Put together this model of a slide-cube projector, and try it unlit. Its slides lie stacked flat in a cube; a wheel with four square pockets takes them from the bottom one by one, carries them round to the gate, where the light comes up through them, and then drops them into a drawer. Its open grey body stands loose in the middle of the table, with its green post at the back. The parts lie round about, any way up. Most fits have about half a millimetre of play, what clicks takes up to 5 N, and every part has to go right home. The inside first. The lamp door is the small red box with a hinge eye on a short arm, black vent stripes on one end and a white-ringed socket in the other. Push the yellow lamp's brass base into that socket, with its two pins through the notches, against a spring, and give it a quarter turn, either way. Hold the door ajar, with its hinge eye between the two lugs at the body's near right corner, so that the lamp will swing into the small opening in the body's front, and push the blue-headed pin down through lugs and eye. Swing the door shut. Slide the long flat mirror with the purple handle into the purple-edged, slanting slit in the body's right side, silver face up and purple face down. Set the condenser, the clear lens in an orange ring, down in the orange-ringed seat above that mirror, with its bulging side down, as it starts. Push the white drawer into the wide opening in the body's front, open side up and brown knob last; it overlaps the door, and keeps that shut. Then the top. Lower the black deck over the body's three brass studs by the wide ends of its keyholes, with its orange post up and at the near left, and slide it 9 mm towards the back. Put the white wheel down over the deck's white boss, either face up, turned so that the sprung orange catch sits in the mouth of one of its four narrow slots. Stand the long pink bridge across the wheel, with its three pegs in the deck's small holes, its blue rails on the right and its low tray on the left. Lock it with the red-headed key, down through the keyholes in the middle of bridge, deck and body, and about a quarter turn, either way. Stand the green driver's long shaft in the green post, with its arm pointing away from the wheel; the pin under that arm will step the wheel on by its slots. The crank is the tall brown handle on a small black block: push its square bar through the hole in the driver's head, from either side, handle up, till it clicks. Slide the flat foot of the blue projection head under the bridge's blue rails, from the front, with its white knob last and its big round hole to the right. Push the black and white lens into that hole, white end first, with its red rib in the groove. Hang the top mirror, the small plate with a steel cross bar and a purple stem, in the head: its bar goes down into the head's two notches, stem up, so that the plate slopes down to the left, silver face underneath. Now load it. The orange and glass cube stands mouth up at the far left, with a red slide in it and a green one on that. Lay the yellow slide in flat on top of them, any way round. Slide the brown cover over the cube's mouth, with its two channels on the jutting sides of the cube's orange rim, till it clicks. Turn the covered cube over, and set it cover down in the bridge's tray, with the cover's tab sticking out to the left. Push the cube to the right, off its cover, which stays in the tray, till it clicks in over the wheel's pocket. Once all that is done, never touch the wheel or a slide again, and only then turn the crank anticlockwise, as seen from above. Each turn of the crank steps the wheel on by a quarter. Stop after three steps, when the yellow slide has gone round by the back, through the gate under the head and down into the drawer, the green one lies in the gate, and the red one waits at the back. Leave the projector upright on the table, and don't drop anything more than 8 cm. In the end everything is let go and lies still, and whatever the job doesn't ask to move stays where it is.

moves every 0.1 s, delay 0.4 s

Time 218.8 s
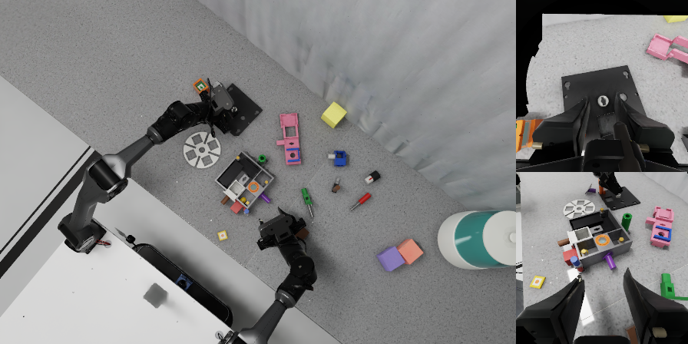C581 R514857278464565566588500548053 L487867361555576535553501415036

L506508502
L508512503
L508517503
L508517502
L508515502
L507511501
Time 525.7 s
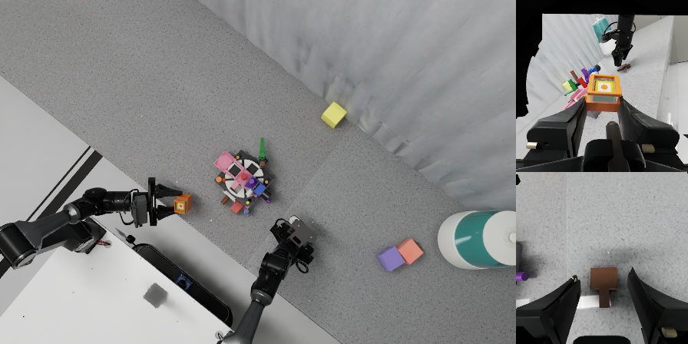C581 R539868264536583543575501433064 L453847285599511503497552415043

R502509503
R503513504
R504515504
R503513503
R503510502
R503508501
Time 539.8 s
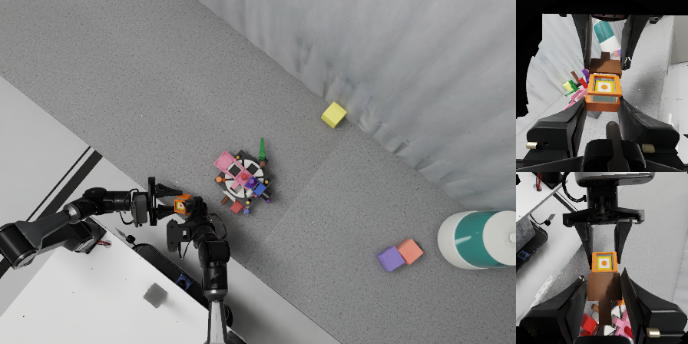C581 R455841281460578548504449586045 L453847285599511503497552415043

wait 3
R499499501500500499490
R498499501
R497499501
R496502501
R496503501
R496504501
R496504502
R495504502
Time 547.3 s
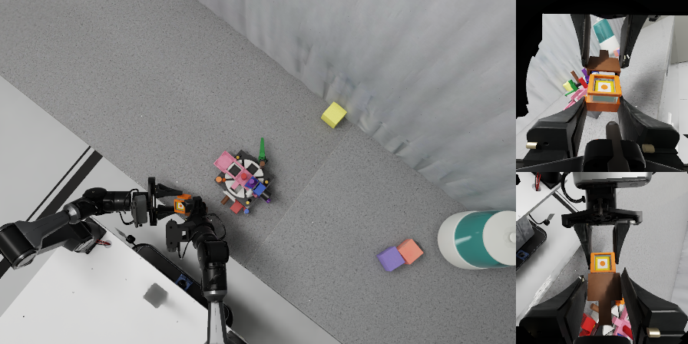C581 R455840281461578549504448586046 L452847285599511503497552415043

hold
R499500501
R498501501
R498500501
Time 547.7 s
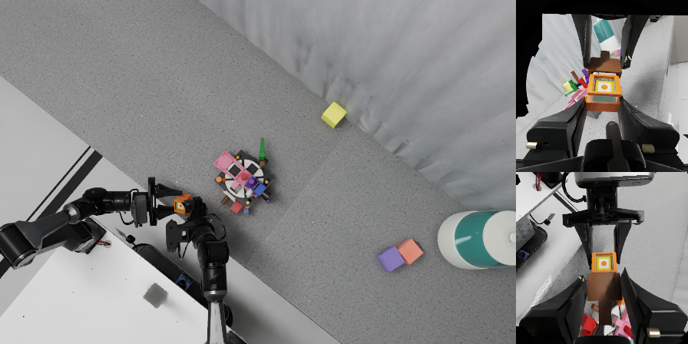C581 R455841281461578549504449586046 L452847285599511503497552415043

hold
R499501500
R499502500
hold
R499501501
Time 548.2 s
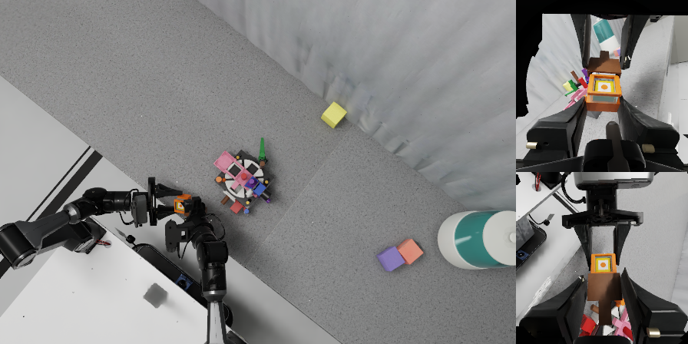C581 R454840281460578549504448585046 L452847285599511503497552415043

R498501501
R498501501
R497501501
R496501502
R497501502
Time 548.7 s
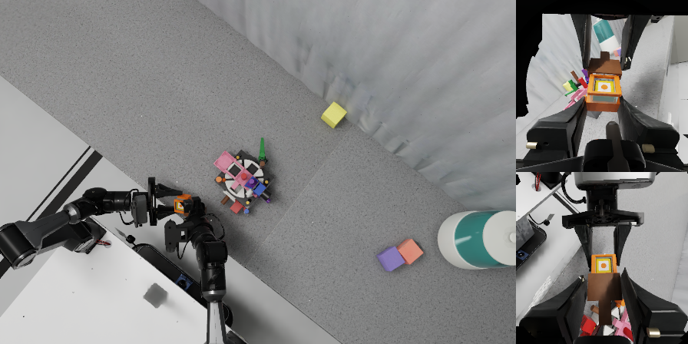C581 R454841281461578549504448585046 L452847285599511503497552415043

R498501501
R499501502
R499501501
R499501501
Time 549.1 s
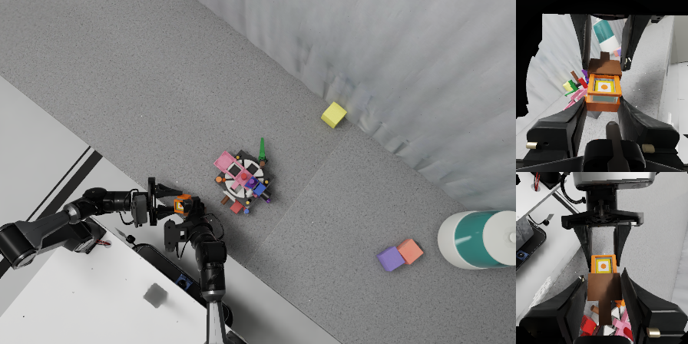C581 R454841281461578549504448585046 L452847285599511503497552415043

hold
hold
hold
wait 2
R496501501
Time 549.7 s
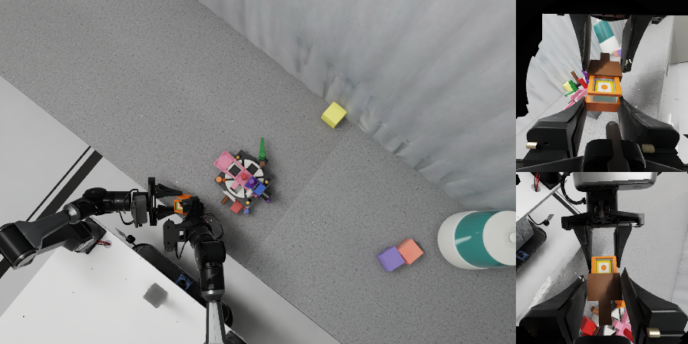C581 R453841281461578549504448585046 L452847285599511503497552415043

R492502502
R490502503
R490502503
R494501503
R494501503
R492501502
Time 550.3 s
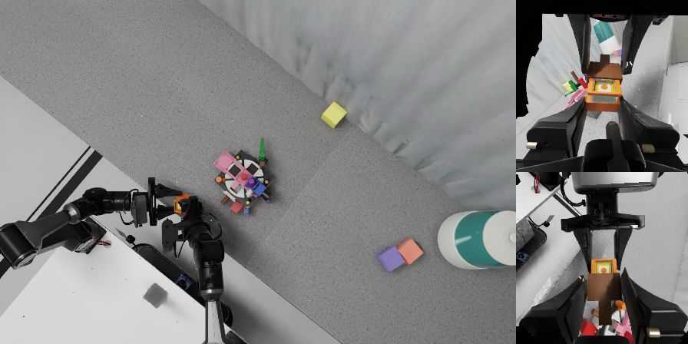C581 R451842282460578549504449586046 L452847285599511503497552415043

R491501502
R493501502
R493501502
R494501501
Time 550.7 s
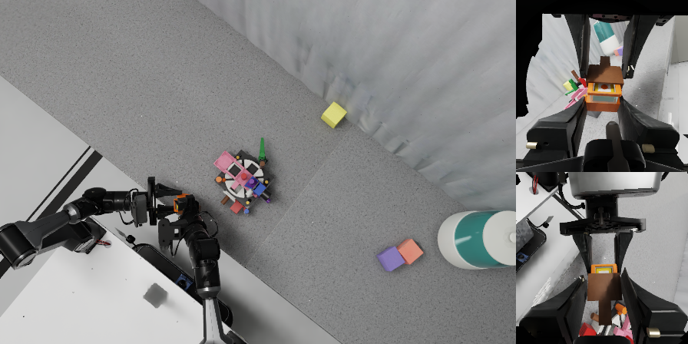C581 R449842283461578549504449586046 L452847285599511504497552415043

R496500501
R497500501
hold
hold
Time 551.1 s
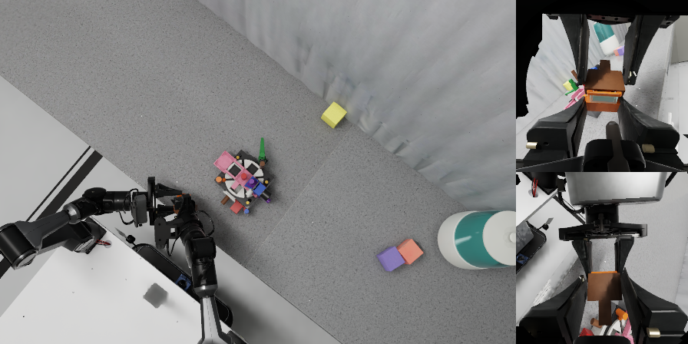C581 R447843283461578549504449586046 L452847285599511504497552415043

hold
R501499501 L500499501500500500516
R503500501500501499490 L499500502500499500516
R503500501 L499500502500499500514
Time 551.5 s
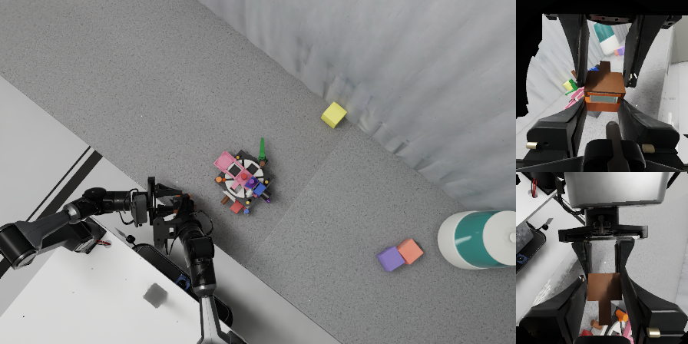C581 R447843283461578549504449586046 L452847285599512504497552415043

R503498501
R504496501
R504496501
R504496500
R503496500
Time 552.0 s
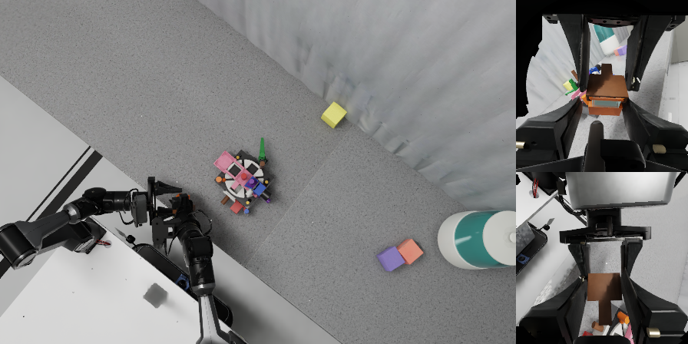C581 R446844283461579548504450586046 L452847285599511504497552415058

R503496500
R503496500
R502497500
R502497500
R502497500
